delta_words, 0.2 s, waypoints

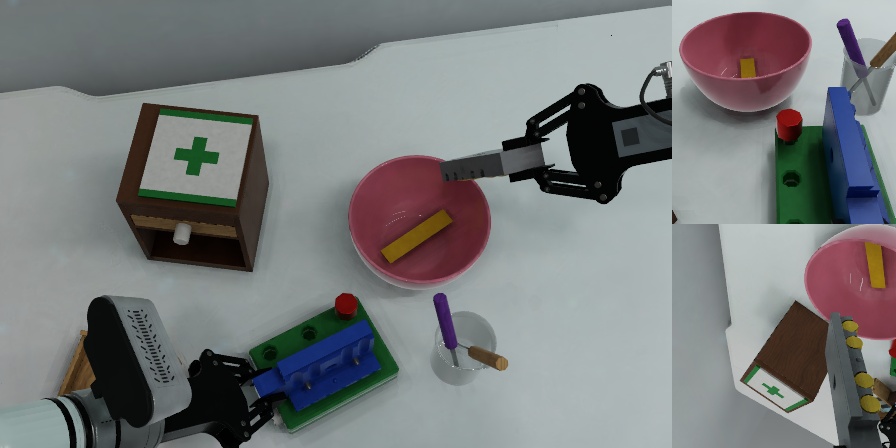R 147 549 320, -86 51 7, 23 49 -84, 18. L -66 748 187, 65 69 33, 46 0 -89, 19. Camera 806, 0 90 43, 100 0 0

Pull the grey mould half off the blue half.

R left 1 up 1 tipaway 0 close 18 L right 1 down 4 tipaway 0 open 14
